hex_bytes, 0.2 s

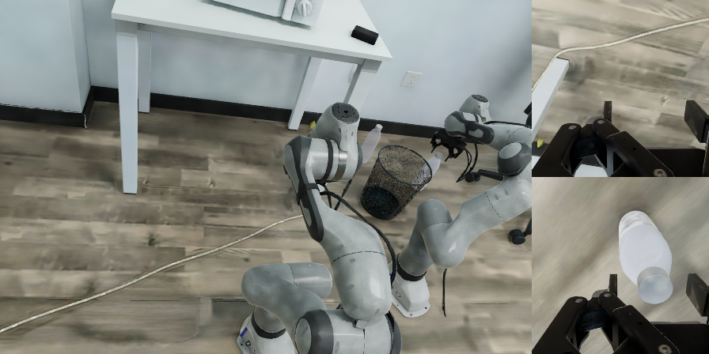R 1065 1078 1388, 6 100 7, -76 0 65, 66. L 295 837 872, -2 95 32, -95 8 -29, 70. Camera 1301, 15 70 70, 98 -22 0

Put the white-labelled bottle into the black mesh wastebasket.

80180581E8008008003DE800800800800800800355
